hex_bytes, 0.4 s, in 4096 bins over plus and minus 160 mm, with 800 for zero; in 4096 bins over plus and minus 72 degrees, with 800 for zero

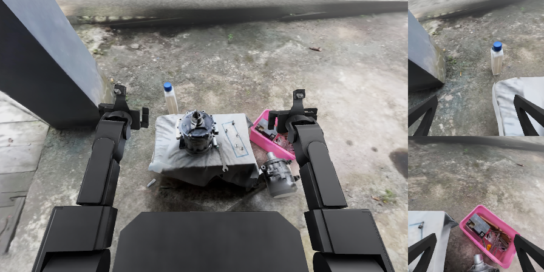R 292 513 389, 9 52 85, 99 -14 -2, 99. L -255 503 395, -10 51 85, 99 17 1, 99. Base. Camera 934, 0 87 50, 100 -1 0

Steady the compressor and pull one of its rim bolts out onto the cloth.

80080080080080080002A80080080080080080001F90D7EF804
